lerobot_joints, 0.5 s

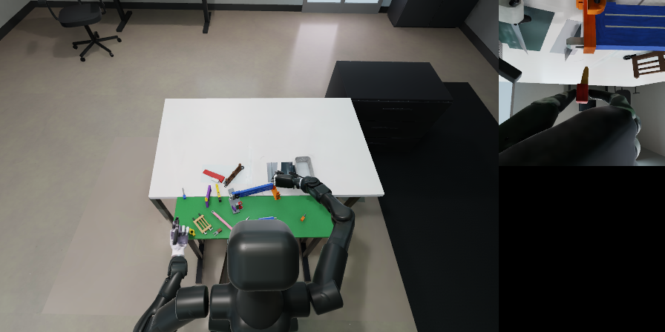R joints -71 -38 89 40 -85 3 -48, 603 -143 115, 82 26 -51, -29 96 1, 13, tips 3 95 165, 2 130 184, -10 96 122, -27 101 119, -48 106 117. L joints 13 41 -13 -33 -98 -24 28, 357 339 171, 70 -15 69, 70 30 -65, 22, tips -4 103 163, -3 146 171, 7 110 114, 24 113 115, 42 111 114. Camera -88 40 1249, 56 -3 -83, -4 -100 1
{"right_j1.pos": -70.9, "right_j2.pos": -37.9, "right_j3.pos": 89.0, "right_j4.pos": 39.9, "right_j5.pos": -85.4, "right_j6.pos": 3.0, "right_j7.pos": -48.4, "right_grip.pos": 14, "right_thumb_x.pos": 2.5, "right_thumb_y.pos": 94.8, "right_thumb_z.pos": 165.0, "right_index_x.pos": 1.5, "right_index_y.pos": 129.6, "right_index_z.pos": 183.6, "right_middle_x.pos": -10.4, "right_middle_y.pos": 95.9, "right_middle_z.pos": 121.6, "right_ring_x.pos": -27.3, "right_ring_y.pos": 101.2, "right_ring_z.pos": 119.3, "right_little_x.pos": -47.8, "right_little_y.pos": 105.9, "right_little_z.pos": 117.5, "left_j1.pos": 13.2, "left_j2.pos": 40.9, "left_j3.pos": -12.8, "left_j4.pos": -33.3, "left_j5.pos": -98.5, "left_j6.pos": -24.3, "left_j7.pos": 27.7, "left_grip.pos": 23, "left_thumb_x.pos": -4.4, "left_thumb_y.pos": 103.2, "left_thumb_z.pos": 163.3, "left_index_x.pos": -3.0, "left_index_y.pos": 145.7, "left_index_z.pos": 171.5, "left_middle_x.pos": 6.6, "left_middle_y.pos": 109.7, "left_middle_z.pos": 114.2, "left_ring_x.pos": 24.3, "left_ring_y.pos": 112.5, "left_ring_z.pos": 115.4, "left_little_x.pos": 42.3, "left_little_y.pos": 110.6, "left_little_z.pos": 113.6}

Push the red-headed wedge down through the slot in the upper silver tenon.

{"right_j1.pos": -64.6, "right_j2.pos": -46.7, "right_j3.pos": 82.2, "right_j4.pos": 10.8, "right_j5.pos": -71.7, "right_j6.pos": 5.6, "right_j7.pos": -32.5, "right_grip.pos": 0, "right_thumb_x.pos": 2.5, "right_thumb_y.pos": 94.6, "right_thumb_z.pos": 165.1, "right_index_x.pos": 1.5, "right_index_y.pos": 129.5, "right_index_z.pos": 183.6, "right_middle_x.pos": -10.4, "right_middle_y.pos": 95.9, "right_middle_z.pos": 121.6, "right_ring_x.pos": -27.3, "right_ring_y.pos": 101.2, "right_ring_z.pos": 119.3, "right_little_x.pos": -47.8, "right_little_y.pos": 105.9, "right_little_z.pos": 117.5, "left_j1.pos": 9.7, "left_j2.pos": 30.8, "left_j3.pos": -19.7, "left_j4.pos": -34.3, "left_j5.pos": -76.5, "left_j6.pos": -13.0, "left_j7.pos": 32.2, "left_grip.pos": 20, "left_thumb_x.pos": -4.4, "left_thumb_y.pos": 104.1, "left_thumb_z.pos": 163.0, "left_index_x.pos": -3.0, "left_index_y.pos": 145.6, "left_index_z.pos": 171.4, "left_middle_x.pos": 6.6, "left_middle_y.pos": 109.7, "left_middle_z.pos": 114.2, "left_ring_x.pos": 24.3, "left_ring_y.pos": 112.5, "left_ring_z.pos": 115.4, "left_little_x.pos": 42.3, "left_little_y.pos": 110.6, "left_little_z.pos": 113.6}
